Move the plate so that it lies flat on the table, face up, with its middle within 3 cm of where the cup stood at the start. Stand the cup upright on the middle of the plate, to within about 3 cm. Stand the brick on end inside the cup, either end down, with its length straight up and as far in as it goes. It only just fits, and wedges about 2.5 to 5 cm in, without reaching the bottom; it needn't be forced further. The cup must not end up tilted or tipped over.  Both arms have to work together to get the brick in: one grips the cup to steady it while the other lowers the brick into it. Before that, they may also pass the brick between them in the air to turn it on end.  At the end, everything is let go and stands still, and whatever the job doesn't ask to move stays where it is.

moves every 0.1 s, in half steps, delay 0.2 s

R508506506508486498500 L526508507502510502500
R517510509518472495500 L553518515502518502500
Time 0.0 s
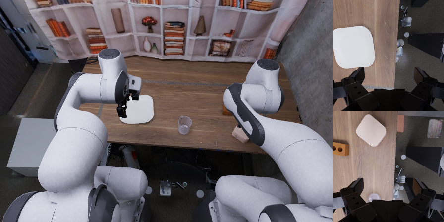C557 R587702373501600499495499400085e579615255 L459698382500600503496503400085e454615262

R521516509522468495500 L573526520502520504500
R518518507522470497500 L567526520502520502500
R517514513520470495500 L563520521504520502500
R519514513522468495500 L565520519504522502500
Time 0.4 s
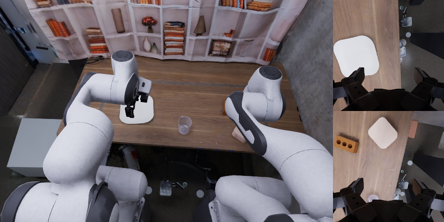C557 R590703374503599511513511401085e580618250 L469701384498600504484504401085e453614265

R517514509520468495500 L567524518504522504500
R519516509522468497500 L565524519502520502500
R519516509520468495500 L563520519502520502500
R519514511522468495500 L565520521502522502500
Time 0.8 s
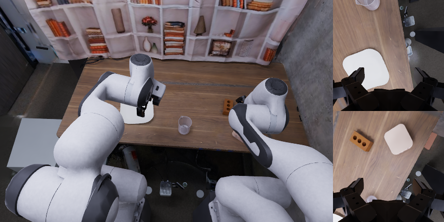C557 R594706377503596526536524410085e583621245 L483706388497600508468506405085e453612272

R517514511520468497500 L567522520504522504500
R517514511520468497500 L565524521504520504500
R517514511520468497500 L563522521504520504500
R517512511522468495500 L565520521502522504500
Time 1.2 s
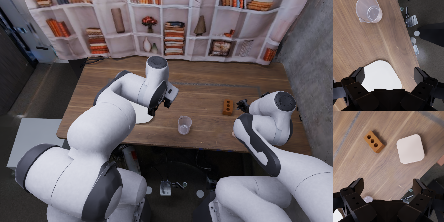C557 R598709380498591540557534425085e587624241 L496710391497599510454508412085e455609280

R517514509522468495500 L565522519502522504500
R517514511522468497500 L565522521502520502500
R513514511522468499500 L563522521504520502500
R515514511520466497500 L565522521504522504500
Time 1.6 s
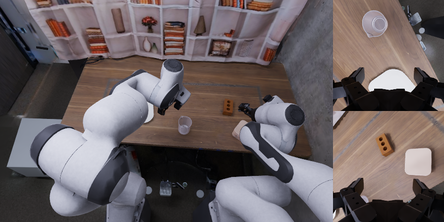C557 R602711382491585552574541446085e596627239 L509714395496599513440508420085e459608290

R521512511520468495500e552526499 L565522519504522504500
R523512513520468495500e544522504 L567522518502520504500
R519514513522468497500 L563522521502520504500
R517516513520468497500 L565522521502522504500
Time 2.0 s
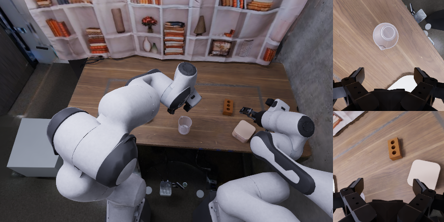C557 R605714384480577561585545472085e613636236 L522719398497599516428509431085e463608300

R517510513522468497500 L567522520504522502500
R519512511520468495500 L565522521504520502500
R519514509520466497500 L565522521504520504500
R519514511520466497500e559600487 L565522519502520504500
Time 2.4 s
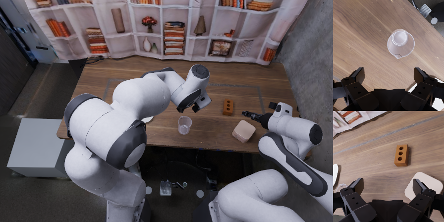C557 R608716386468568566590544499085e624645236 L536723402497598519418509443085e468609310

R519514511520468495500 L567522520504520504500
R519514511520468495500 L565522521504522504500
R519514509520468495500e536594500 L565522521504522504500
R521512511520468497500 L567522518502520502500
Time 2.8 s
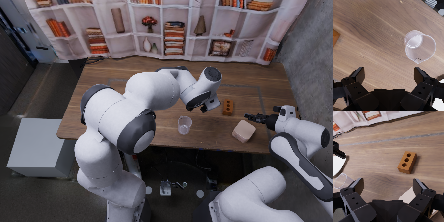C557 R612719389454560566589538526085e635664234 L549728406498598522410508457085e474613321

R519514511520468497500 L567522520502520502500
R519514511520468495500 L567524520502522504500
R519512511520466495500 L567524520504522504500
R519512511520466497500e528526531 L565522519504520504500
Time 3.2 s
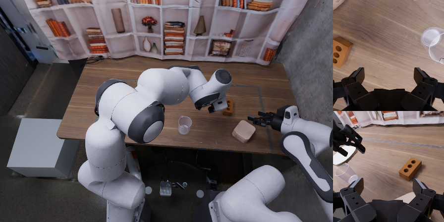C557 R615722390442552562581529551085e641681235 L562732409500597524404507471085e480618330

R521514511518468497500e528506537 L565520519504520504500
R521512511520468495500 L565522521502522504500
R519512509520468495500 L565524521502522504500
R519512509520466497500e528510545 L565526521504520504500
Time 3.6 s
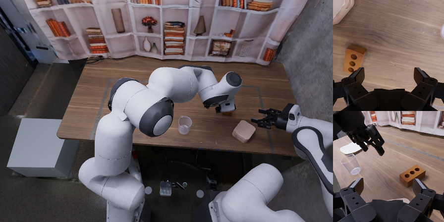C557 R619724392430546554567517572085e646688241 L575737413502596527401505487085e486625337

R512510505520468497500e528486543 L563526521504520504500
R506500504518468493500 L565526519504520504500
R500496500510480495500 L537518514502512502500
R502500498502494502500e505470510 L531518512502510502500
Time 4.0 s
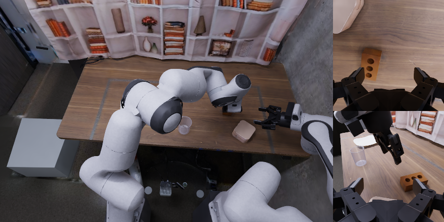C557 R621726394420541543548503588085e651689248 L589742416504596528400503503085e493633344

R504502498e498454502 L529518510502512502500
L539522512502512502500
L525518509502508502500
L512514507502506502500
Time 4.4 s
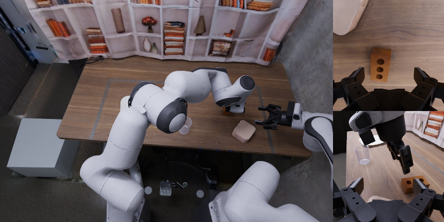C557 R622726394417540539543501590085e653685251 L596746419506595529401502511085e498639347

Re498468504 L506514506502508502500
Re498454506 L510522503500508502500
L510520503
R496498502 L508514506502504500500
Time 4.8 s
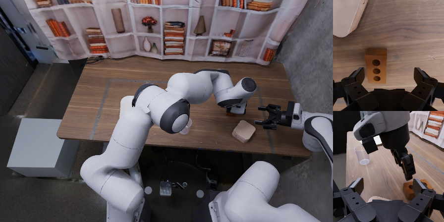C557 R622726393417540539543501590085e653683252 L598750420506595530402501517085e500643348

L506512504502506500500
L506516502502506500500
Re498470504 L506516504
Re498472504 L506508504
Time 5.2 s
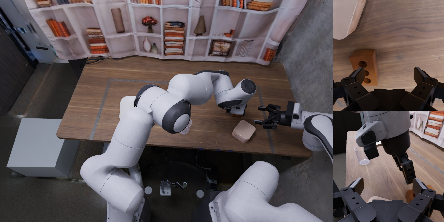C557 R622726394417540540543501590085e653680252 L599752420507595530402500520085e501645349

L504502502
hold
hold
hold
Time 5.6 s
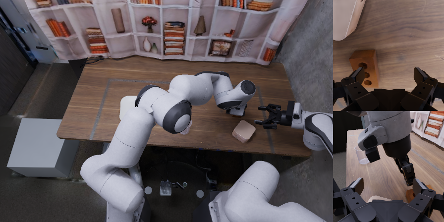C557 R622726394417540539543501590085e653677253 L600753421507595530402501521085e502646350

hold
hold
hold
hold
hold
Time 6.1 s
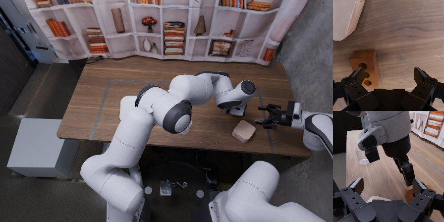C557 R622726394417540540543501590085e653677253 L600753421507595530402500521085e502646350

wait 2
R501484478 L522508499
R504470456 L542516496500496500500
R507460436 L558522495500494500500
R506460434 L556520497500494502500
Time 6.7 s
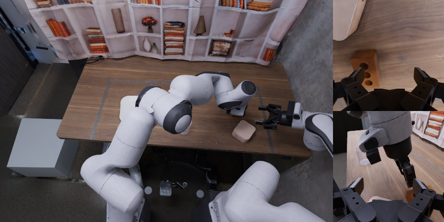C557 R622724392417540539543501590085e652676251 L602754420507595530402501521085e503648350

R503462444 L550516501500492500500
R501462448 L550516501498492500500
R503466448 L534526502
R503470452 L515530509
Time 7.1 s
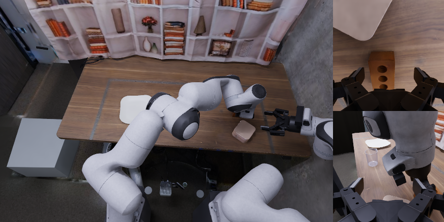C557 R623716380417540540543500590085e644674240 L613758419505595531401500516085e511658349

R502478464 L499526514
R499488484 L499524514
L504524508
L504524506
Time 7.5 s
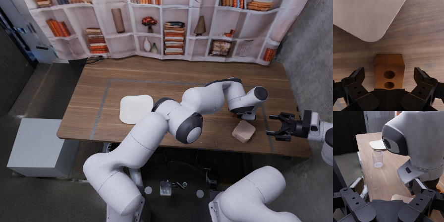C557 R624711371417540540543501590085e637672233 L616764421504595531401500514085e514666350

L504518506
L502512506
L502512506
L502514506
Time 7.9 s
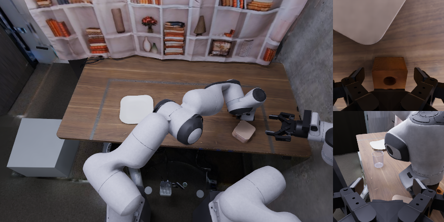C557 R623711371417540539543501590085e637672233 L616768422504595530401500514085e515669350

L502514506
L502508506500502500460
L502504502500502500460
L502502502500500498460
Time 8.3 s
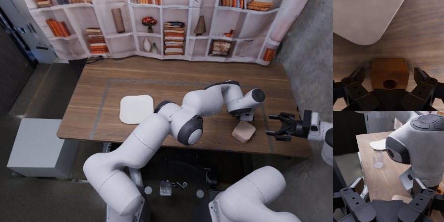C557 R623711371417540539543501590085e637673233 L616771423504595530401500515083e516671350

L502500500500500498460
L500500500500500500460
L496502500500500502460
L496502500500500500460
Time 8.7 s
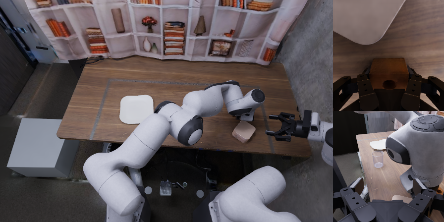C557 R623711371417540540543501590085e637673233 L617771423505595531401500515052e516671350

L498502500500500500460
hold
hold
hold
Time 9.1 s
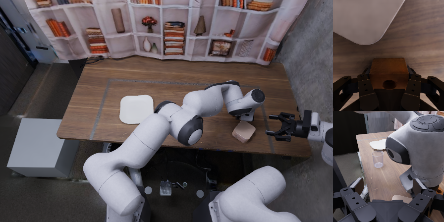C557 R623711371417540540543501590085e637673233 L617771423505595531401500515051e515670350

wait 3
L486482497
L472460492
L459440486490494495490
L461432482481486487490
L471454484479488487490
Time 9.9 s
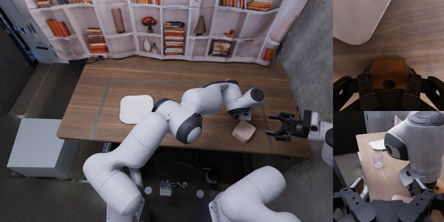C557 R623711371417540540543501590085e637673233 L612767422504595530401500514051e513666351

R478512505 L471460484479488485490
R456524508 L473456477475484483490
R441532511 L459444478471482482490
R443530511 L455440482471484482490
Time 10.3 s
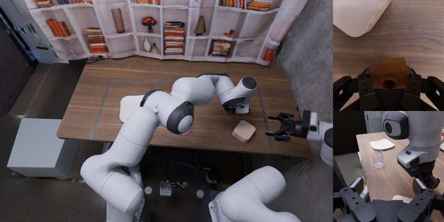C557 R621712371417540539543501590085e637673233 L605758419509598516400509501051e504653353

R448530509 L459448478471484482490
R446532509 L463448478473482481490
R446532509 L461444478473482481490
R447532511 L459444478473482481490
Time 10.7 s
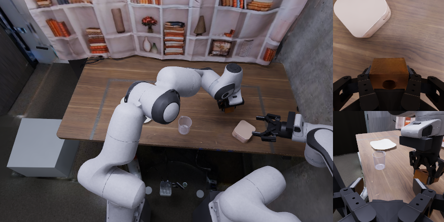C557 R609718373417540539543501590085e637674232 L595748416520598498403519484051e491643355

R449532511 L459446480473482481490
R447532511 L461446480473482481490
R447532511 L459446480473482481490
R446534509 L455448478473482481490
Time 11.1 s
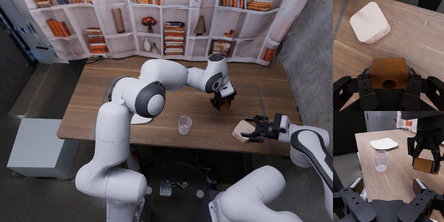C557 R597725375417540539543501590085e639674234 L585736411535592480411526463051e477635355

R446534509 L451456479473482481490
R449534511 L449460477473482481490
R449532511 L447468479473482481490
R449534511e528508533 L445472477475480481490
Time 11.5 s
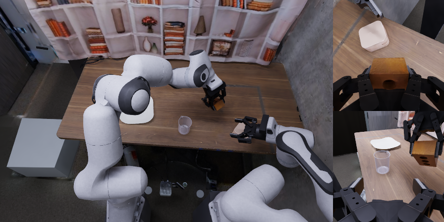C557 R587730377417540539543501590085e642674238 L575729408547583469419526447051e466630352

R446534509e528510537 L443480477475480481490
R446534509 L443486477475480481490
R447532511 L443488479475482481490
R449534511 L443490479475482481490
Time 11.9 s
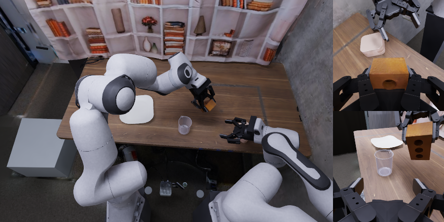C557 R576736379417540539543501590085e648675245 L563725403561569462431522431051e455626349

R447534511 L441490479475480483490
R447534511 L441490479475480483490
R452532511 L445492481477482485490
R462528510e524510565 L455492484481486487490
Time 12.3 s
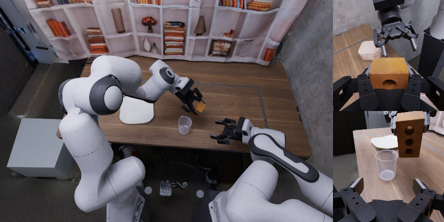C557 R565742381417540539543501590085e654675257 L550724399574553459444514418051e446624345

R472522509e517512551 L467494490485488489490
R486514505 L486492495494494494490
R488510507 L488494497496494496490
R488510507 L488492499494494496490
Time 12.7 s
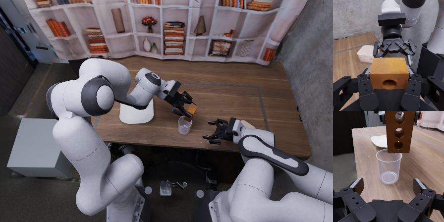C557 R557747383417540539543501590085e659677269 L540724395582540460454506412051e440623342

R484512507 L482496497494492494490
R486510507 L484498499496494494490
R492510506 L490496499496496496490
R494510504 L492494498496496496490
